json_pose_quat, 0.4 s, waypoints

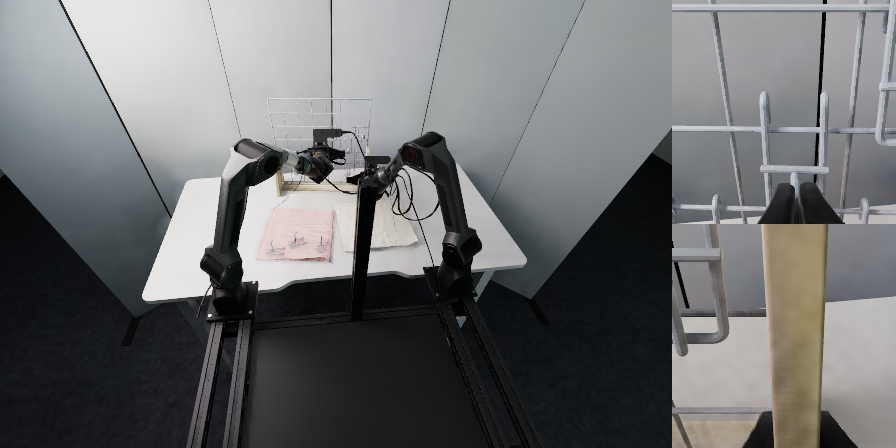R 474 -148 88, 91 -11 -41, -11 -99 1, 11. L 482 27 217, 97 -8 -23, -8 -100 0, 2. Camera -487 81 780, 71 -8 -70, -11 -99 0
{"right": {"position": [0.474, -0.148, 0.088], "rotation": [0.034, 0.838, -0.046, 0.543], "gripper": 0.011}, "left": {"position": [0.482, 0.027, 0.217], "rotation": [0.025, 0.785, -0.030, 0.618], "gripper": 0.002}}

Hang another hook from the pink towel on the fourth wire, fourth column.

{"right": {"position": [0.474, -0.146, 0.089], "rotation": [0.032, 0.838, -0.047, 0.543], "gripper": 0.000}, "left": {"position": [0.483, 0.029, 0.199], "rotation": [0.011, 0.790, -0.034, 0.612], "gripper": 0.000}}
